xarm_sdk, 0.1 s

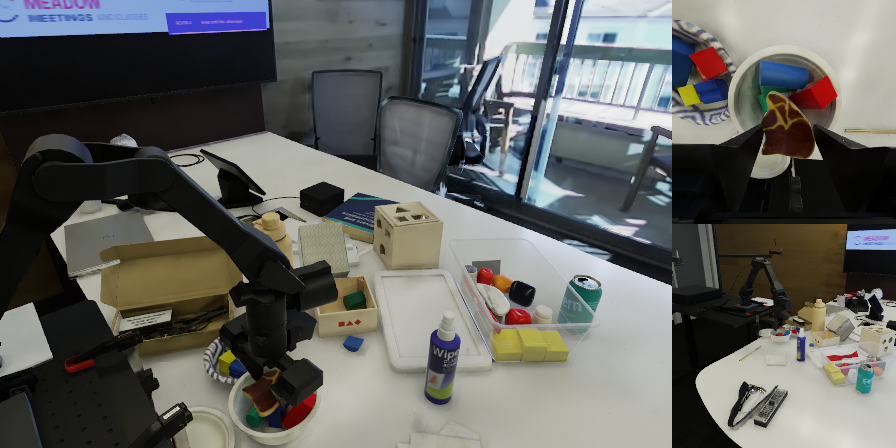R 357 -84 96, -3 4 -100, 8 -100 -4, 55. Camera 126 -509 638, 59 66 -46, 74 -67 -1
arm.set_servo_cartesian([357.3, -83.7, 96.4, -177.7, 1.3, 4.7])
arm.set_gripper_position(548)

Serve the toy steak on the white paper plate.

arm.set_servo_cartesian([345.9, -76.3, 96.2, -177.2, 1.1, 5.3])
arm.set_gripper_position(490)
